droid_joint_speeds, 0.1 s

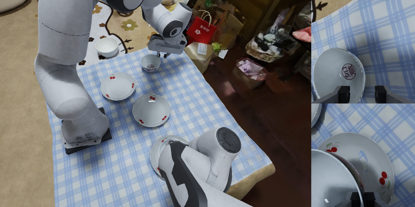R joints 39 31 16 -119 10 149 40, 320 94 95, -18 14 -97, 75 -63 -23, 5. L joints 12 29 14 -120 6 132 -14, 456 650 88, -34 6 -94, 92 -17 -34, 30. Camera 151 -3 774, 19 47 -86, 93 -37 0

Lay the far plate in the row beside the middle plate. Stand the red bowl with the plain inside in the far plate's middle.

[0.02, 0.15, -0.02, 0.04, -0.02, 0.11, -0.01, 1.00, 0.03, 0.16, -0.01, -0.02, -0.02, 0.18, 0.00, 0.61]
